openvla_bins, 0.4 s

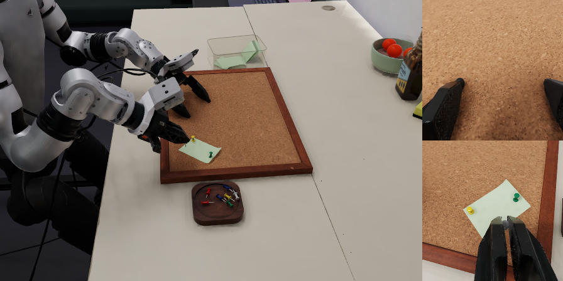R -53 -6 763, 72 32 61, 34 60 -72, 5. L -33 -80 917, 71 70 -3, -55 53 -64, 73. Camera 549, 0 -77 -64

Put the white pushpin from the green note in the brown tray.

143 169 78 123 175 191 0 128 128 128 127 128 128 225
